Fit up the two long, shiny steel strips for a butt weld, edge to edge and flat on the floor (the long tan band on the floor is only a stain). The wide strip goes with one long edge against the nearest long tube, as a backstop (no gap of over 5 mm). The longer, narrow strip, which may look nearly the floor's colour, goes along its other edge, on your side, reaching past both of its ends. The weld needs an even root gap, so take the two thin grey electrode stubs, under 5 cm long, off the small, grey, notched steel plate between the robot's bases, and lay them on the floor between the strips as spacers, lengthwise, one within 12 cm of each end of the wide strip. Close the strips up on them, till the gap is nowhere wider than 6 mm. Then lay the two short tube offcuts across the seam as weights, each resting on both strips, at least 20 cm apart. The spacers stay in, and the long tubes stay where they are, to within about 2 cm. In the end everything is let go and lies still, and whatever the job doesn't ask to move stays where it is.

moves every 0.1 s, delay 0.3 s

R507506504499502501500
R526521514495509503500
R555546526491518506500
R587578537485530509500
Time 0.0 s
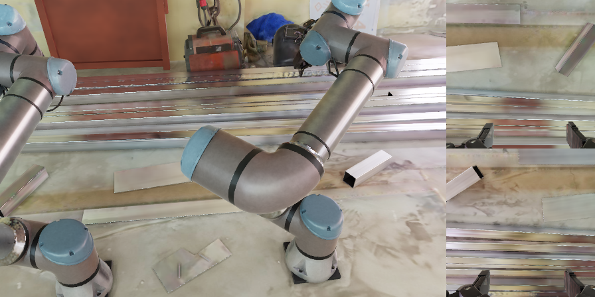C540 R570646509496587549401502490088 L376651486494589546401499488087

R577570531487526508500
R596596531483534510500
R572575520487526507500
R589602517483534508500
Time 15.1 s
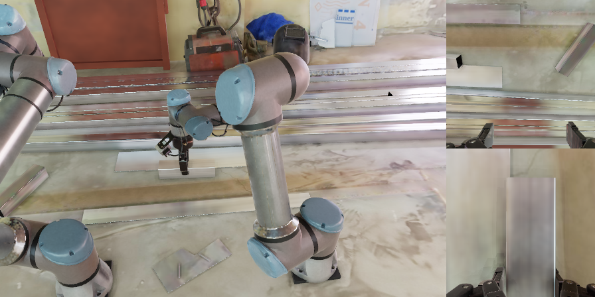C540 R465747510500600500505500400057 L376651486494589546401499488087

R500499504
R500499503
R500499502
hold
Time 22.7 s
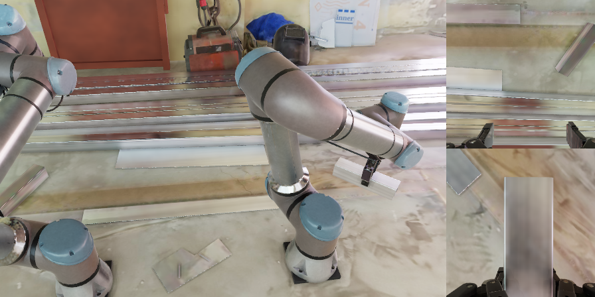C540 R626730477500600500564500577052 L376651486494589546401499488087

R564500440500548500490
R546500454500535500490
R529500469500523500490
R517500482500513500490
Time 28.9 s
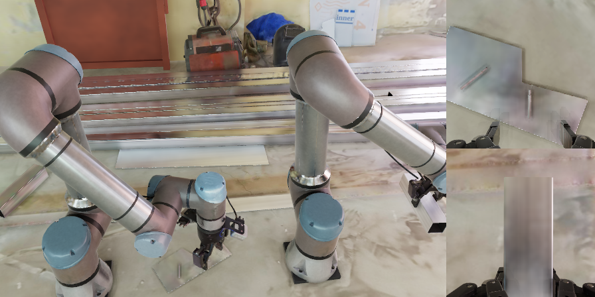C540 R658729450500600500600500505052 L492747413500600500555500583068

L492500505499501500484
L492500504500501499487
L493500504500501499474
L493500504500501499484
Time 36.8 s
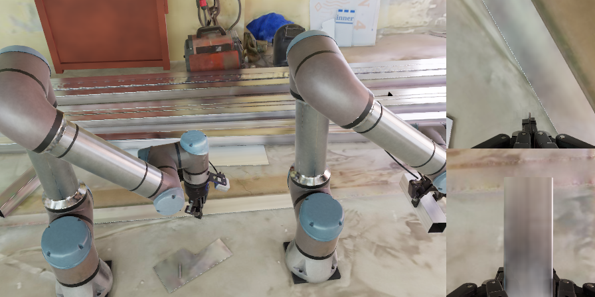C540 R658729450500600500600500505052 L479744455500600500538500593003

L431502578500485500497
L420503576500485500497
L412503572500485500497
L402504571500484500497
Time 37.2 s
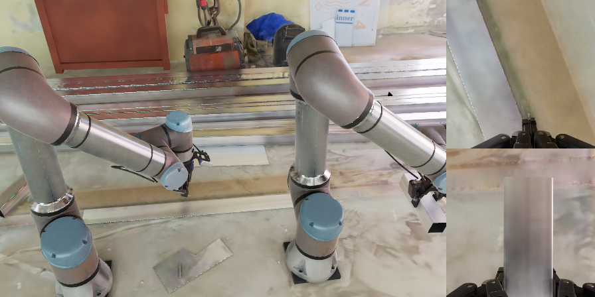C540 R658729450500600500600500505052 L465744478500600500524500597003

L395504566500484500497
L396505557500485500497
L404504546500486500497
L419504534500489500497
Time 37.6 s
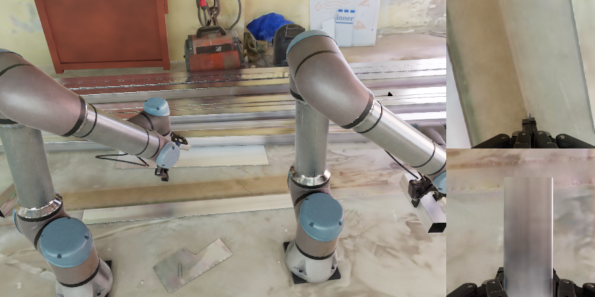C540 R658729450500600500600500505052 L445745497500600500512500599003

L440503523500492500497
L461503514500495500497
L477502508499497500497
L488502504
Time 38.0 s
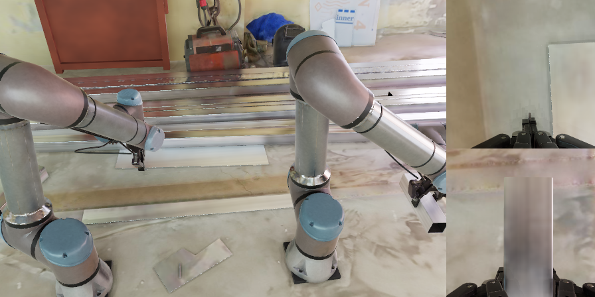C540 R658729450499600500600500505052 L423745510500600500500500600003

L494501502
L498501500
hold
hold
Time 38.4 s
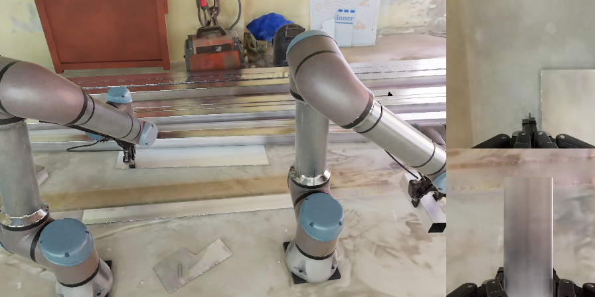C540 R658729450500600500600500505052 L415746512500600500497500600003

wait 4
L499504500
L499507500
L498509500
L498510500
L497511500
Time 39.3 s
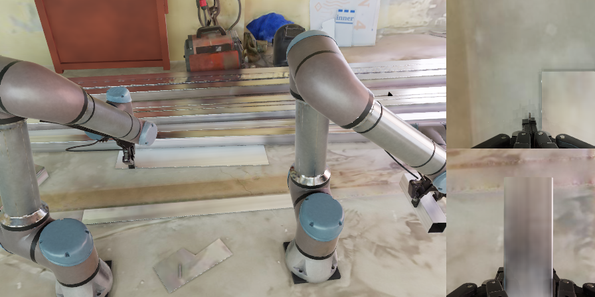C540 R658729450500600500600500505052 L415746512500600499496501600003

L498509500
L498508500
L499506500
L499505500
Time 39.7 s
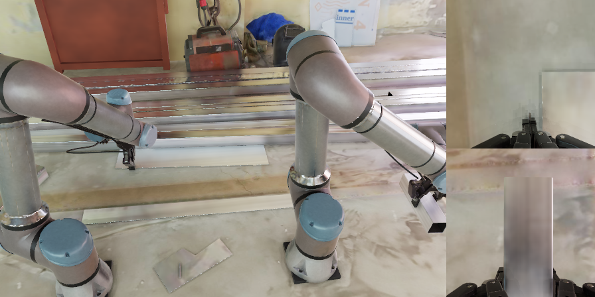C540 R658729450500600500600500505052 L415748513500600499496501600003

L499504500
L499503500501500500514
L500502500501500500509
L500502500500500500509
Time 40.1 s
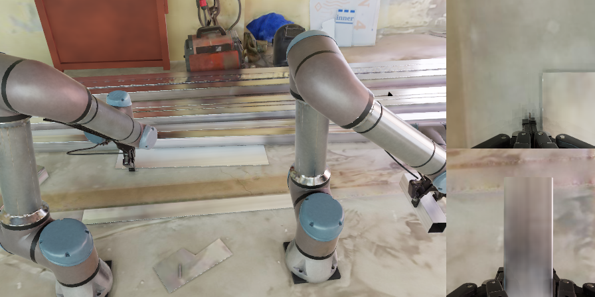C540 R658729450500600500600500505052 L415750513500600499496501600003

L500501500500500500509
hold
hold
L499496500
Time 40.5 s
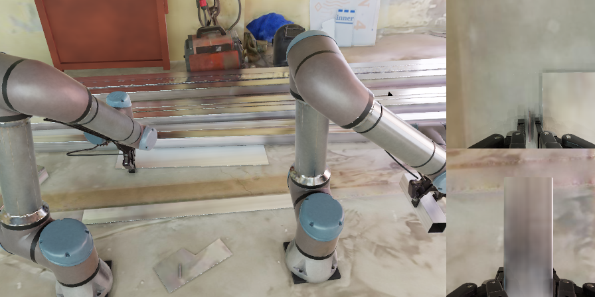C540 R658729450500600500600500505052 L415750513500600500496500600013

L499491500
L499487500500500500520
L500482500500500500520
L500485500500500500520
L500489500500500500520
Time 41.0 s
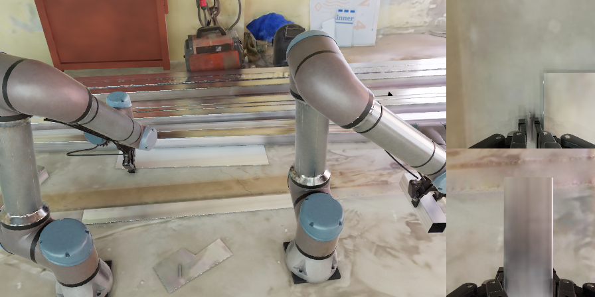C540 R658729450500600500600500505052 L414750512500600499496501600012

L500493501501500500506
L500496501
L500497501
hold
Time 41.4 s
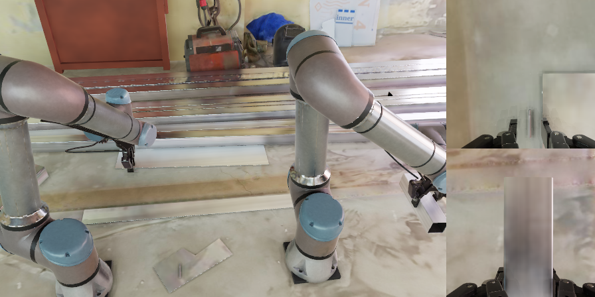C540 R658729450500600500600500505052 L414747512500600499496501600032

hold
hold
hold
hold
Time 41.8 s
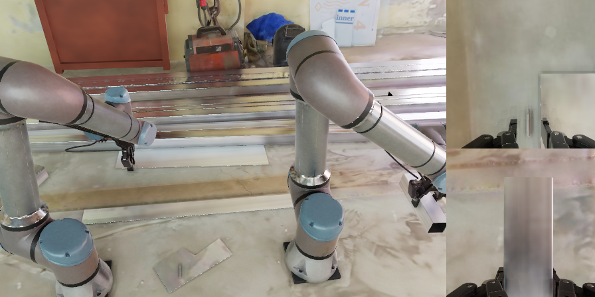C540 R658729450500600500600500505052 L414746513500600500496500600032

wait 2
L503501498
L513500495499503500500
L527498488499507500500
L545495480499512500500
L563493469500517500500
L578491457500521500500
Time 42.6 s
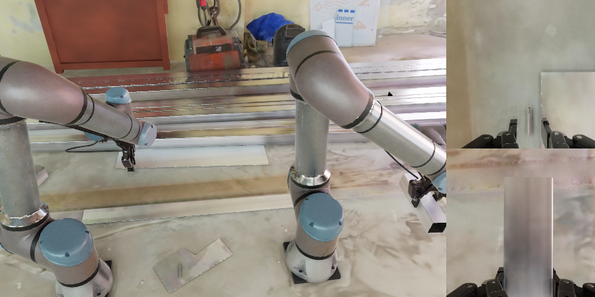C540 R658729450500600500600500505052 L415746512500600500497500600032

L590490443500526500500
L597490429500530500500
L600490415500533500500
L576492431500526500500
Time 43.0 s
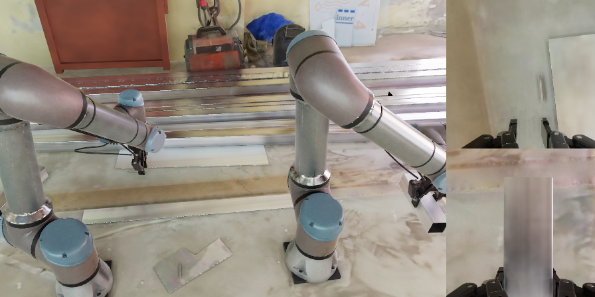C540 R658729450500600500600500505052 L429745505500600500510500600032

L573493421500528500500
L569494411500531500500
L569495396500535500500
L552496415500529500500
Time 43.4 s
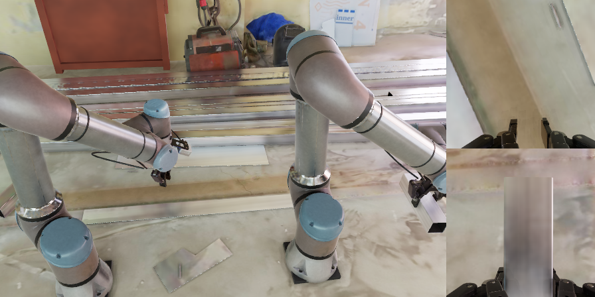C540 R658729450500600500600500505052 L451743488500600500534500594032

L546497406500531500500
L538499401500533500500
L533500390500536500500
L525502384500539500500
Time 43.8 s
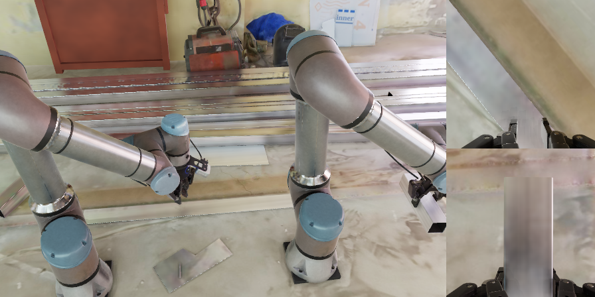C540 R658729450500600500600500505052 L467741466500600500557500582032

L515504384500539500500
L505506389500539500500
L496507398500537500500
L489508408500535500500
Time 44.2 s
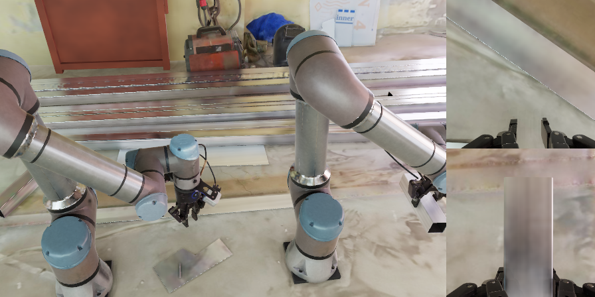C540 R658729450500600500600500505052 L475741440500600500578500563032

L485508420500532500500
L483508433500529500500
L483508445500524500500
L485507458500519500500
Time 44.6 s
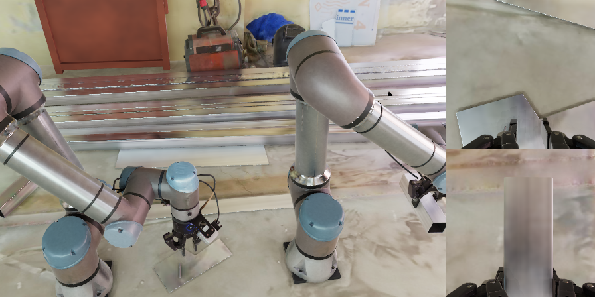C540 R658729450500600500600500505052 L475743415500600500594500535032

L488505470500514500500
L492503482500509500500
L495502490500505500500
L497501495
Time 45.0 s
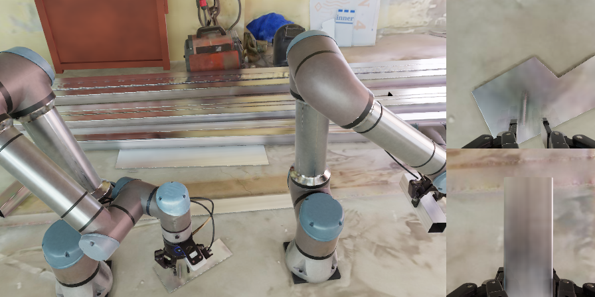C540 R658729450500600500600500505052 L471745401500600500599500515032

L499500498
hold
hold
hold
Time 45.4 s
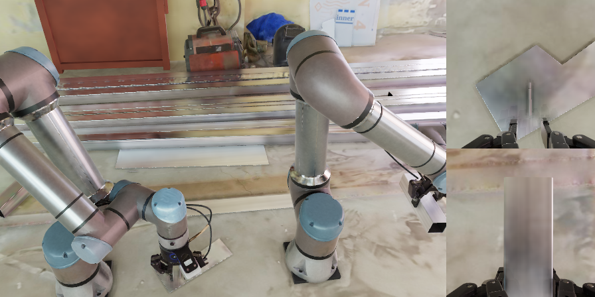C540 R658729450500600500600500505052 L469746397500600500600500509032

L499501505
L499503510
L499505515500500500492
L499506518500500500492
L499506515500500500492
L499506515
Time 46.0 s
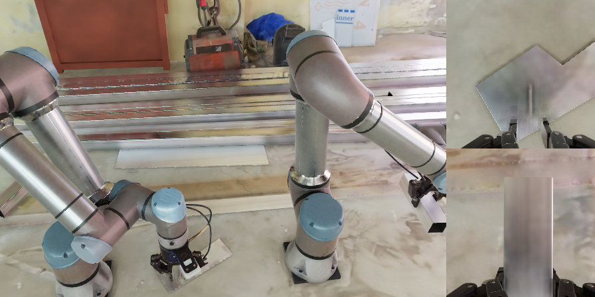C540 R658729450500600500600500505052 L469746398500600500600500509032

L499505514
L499505514
L499506512
L499508510
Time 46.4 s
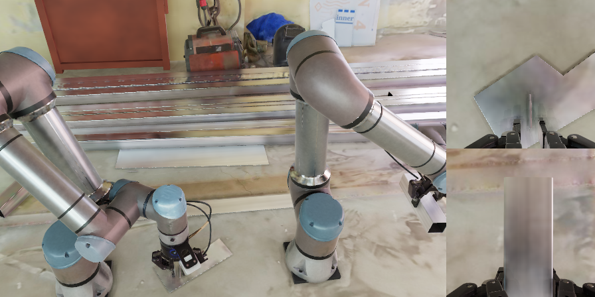C540 R658729450500600500600500505052 L469747402500600500600500509024

L499508506
L499508504
L500506502
L500505501
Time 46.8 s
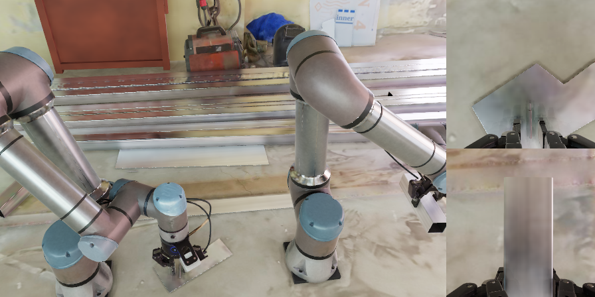C540 R658729450500600500600500505052 L469748405500600500600500509024

L500503501500500500476
L500502500500500500476
L500501500500500500476
hold
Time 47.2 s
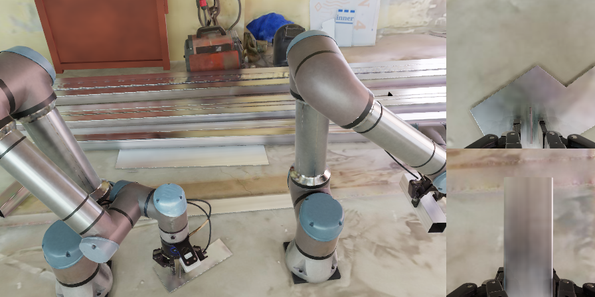C540 R658729450500600500600500505052 L468750405500600500600500509024

L500500500500500500491
hold
hold
hold
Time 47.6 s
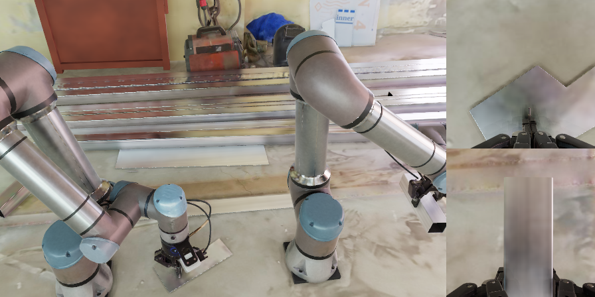C540 R658729450500600500600500505052 L468750405500600500600500508003

hold
L500499501
L500498501
L500497501
L500493501
L501489500
L501485500
L501483499
L501486499
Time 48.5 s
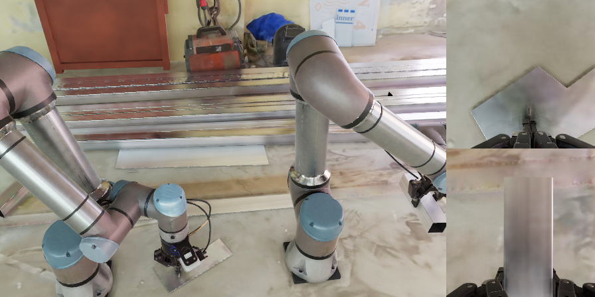C540 R658729450500600500600500505052 L468750406500600500600500508003

L501490499
L501493499
L502496499
L502498500
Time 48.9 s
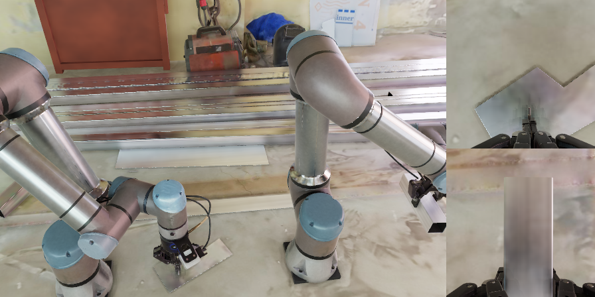C540 R658729450500600500600500505052 L468746406500600500600500508003

L501499500
hold
hold
hold
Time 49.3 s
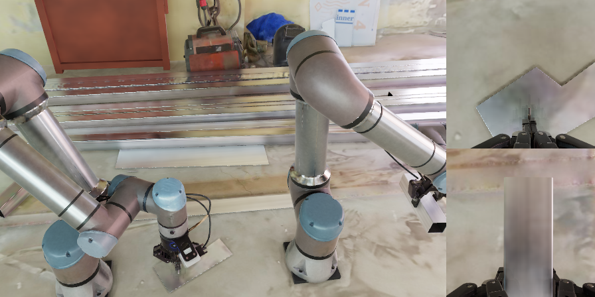C540 R658729450500600500600500505052 L468745406500600500600500509003

L503499501500498500497
L513494504500494500497
L528486509500487500497
L547478518500479500497
L566471530500470500497
L584468546500462501497
L598468566500455501497
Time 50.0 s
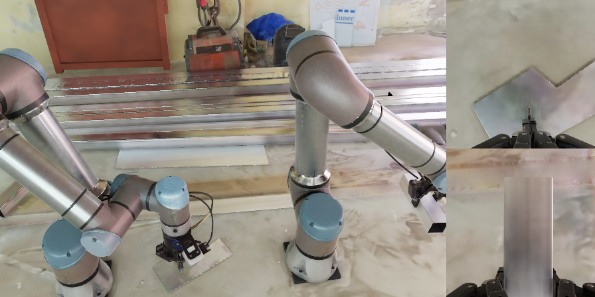C540 R658729450500600500600500505052 L471743406500600500599500513003

L607472588500449500497
L583481575500460500497
L583488595500457500497
L579496615500455500497
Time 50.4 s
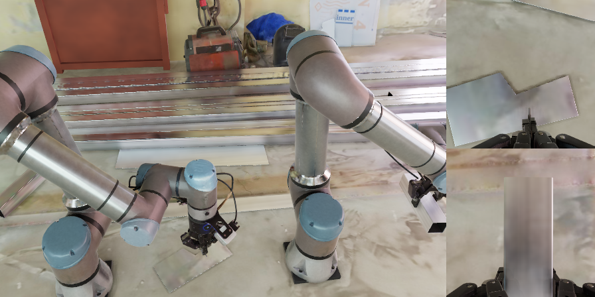C540 R658729450500600500600500505052 L490736415500600500591500541003

L561500596500464500497
L558507618500460500497
L550515636500457500497
L537514612500465500497
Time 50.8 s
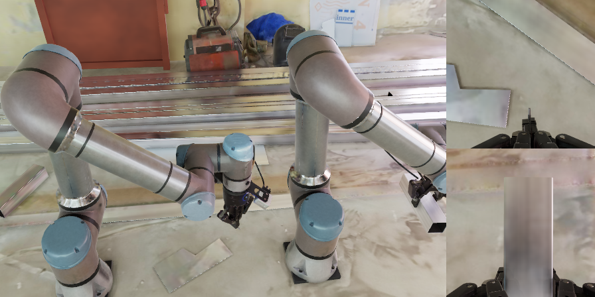C540 R658729450500600500600500505052 L512732436500600500570500571003

L529521628500463500497
L518527636500462500497
L510523609499470501497
L502527614499470501497
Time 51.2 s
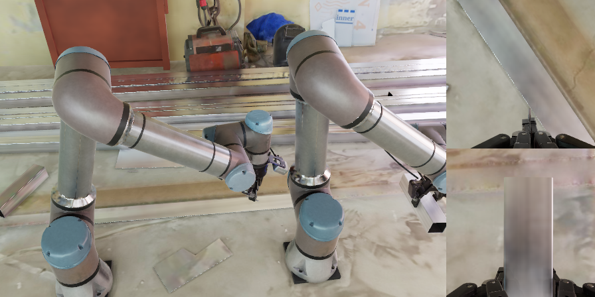C540 R658729450500600500600500505052 L526734465500600500544500590003

L494528608499472501497
L490528599500474500497
L489523580500479500497
L491517554500485500497
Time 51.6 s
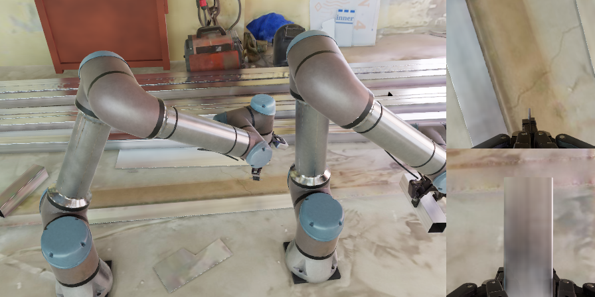C540 R658729450500600500600500505052 L530739493500600500518500598003

L494510532500491500497
L496506517500495500497
L498503508
L499502503
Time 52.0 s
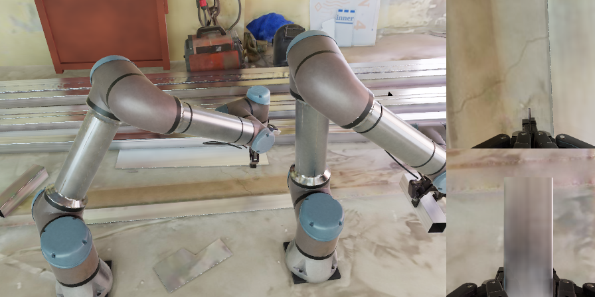C540 R658729450500600500600500505052 L528745513500600500499500600003

hold
hold
hold
hold
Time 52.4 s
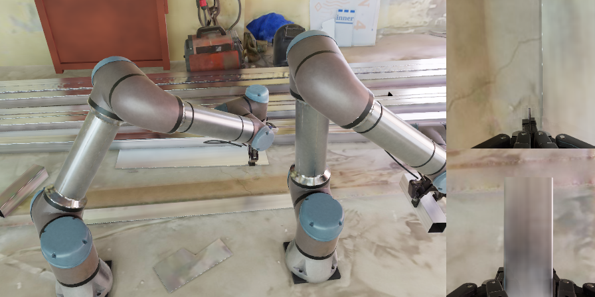C540 R658729450500600500600500505052 L528746516500600500496500600003

hold
L500504500
L500509500
L500512501
L500513500
L499512500
L499509500
L499507500
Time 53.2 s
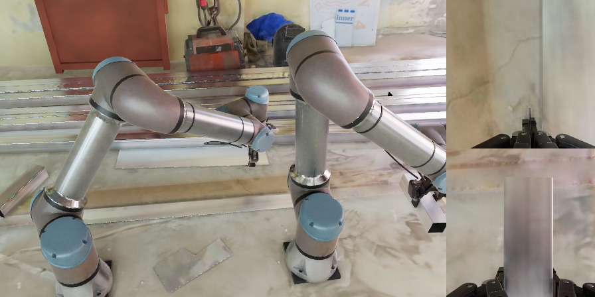C540 R658729450500600500600500505052 L528747517500600500496500600003

L499506500
L499504500500500500514
L500503500500500500509
L500502500500500500509
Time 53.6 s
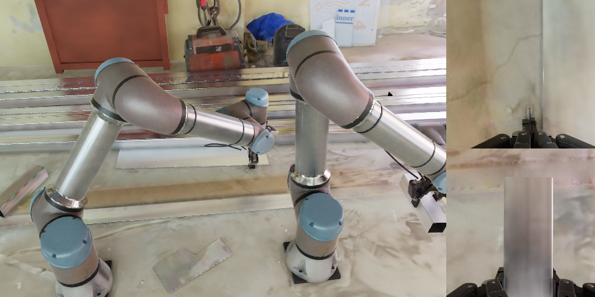C540 R658729450500600500600500505052 L528750517500600500496500600003

L499502500500500500509
L499501499
hold
L499496499500500501505
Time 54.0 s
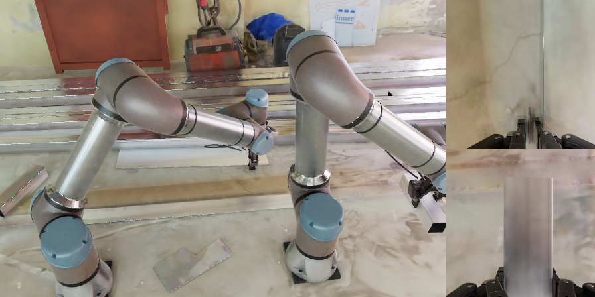C540 R658729450500600500600500505052 L528750517500600500496500600013

L499490500500500500505
L500484500500500500523
L500479500500501500523
L501477501500501500537
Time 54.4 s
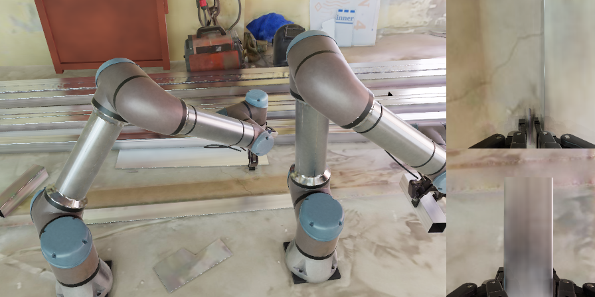C540 R658729450500600500600500505052 L528751517500600500496500600011

L501476501500501500536
L501476501500500500540
L501475501500500500535
L501475501500500500539
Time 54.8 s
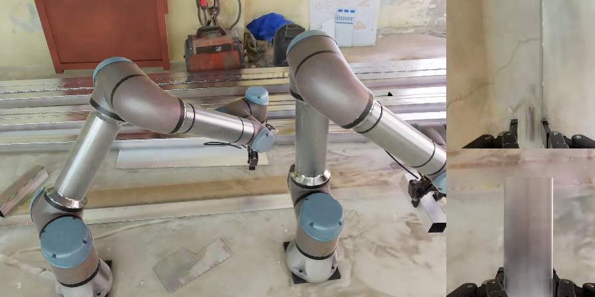C540 R658729450500600500600500505052 L527747516500600500496500600033

L501475501500500500534
L501481500500500500521
L501486500500500499517
L501491500
